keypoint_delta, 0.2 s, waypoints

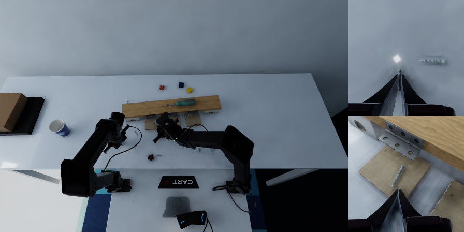R -93 912 440, -58 59 56, 70 1 72, 1. L -297 920 353, -14 99 9, 58 0 81, 4. Camera 933, -1 87 49, 100 1 0

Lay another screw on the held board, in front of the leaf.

R500500500497500497503500503 L500500500497500496503500504
